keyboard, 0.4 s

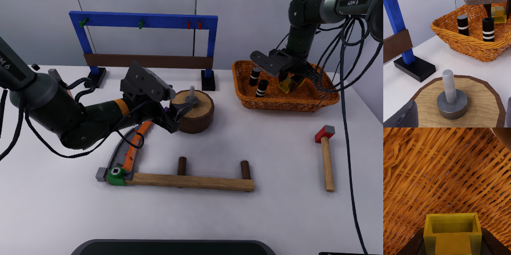R 308 383 518, 22 97 13, -54 1 84, 36. L -23 323 371, 72 26 64, 66 4 -75, 69. Camera 439, 2 76 65, 100 -3 0

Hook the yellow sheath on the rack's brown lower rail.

R> a32 r37 s30 i9 x36 L> a8 r14 s27 i5 e11 j4
